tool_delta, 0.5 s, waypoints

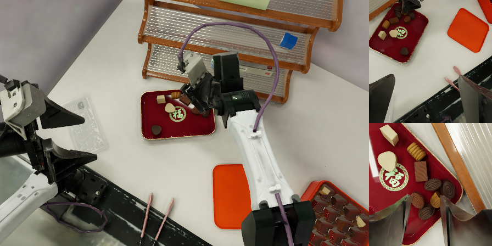R 37 671 275, -50 73 46, 65 -4 76, 38. L -193 442 96, 84 44 33, 46 -24 -86, 86. Camera 761, 0 96 27, 100 0 0

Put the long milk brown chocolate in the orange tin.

R512491542509501496501
